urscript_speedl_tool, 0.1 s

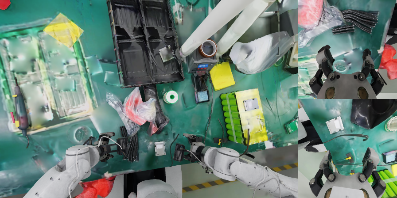R 311 842 -200, -33 94 8, 20 -1 98, 101. L -37 873 -193, 41 91 3, 9 -1 -100, 94. Camera 965, 16 99 2, 99 -16 0

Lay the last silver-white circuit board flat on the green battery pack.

speedl(in_tool([0.029, -0.043, 0.038, 0.06, -0.02, -0.16]), a=5) # right
rq_move(38) # right
speedl(in_tool([-0.043, -0.015, -0.018, 0.03, -0.04, -0.02]), a=5) # left
rq_move(55) # left
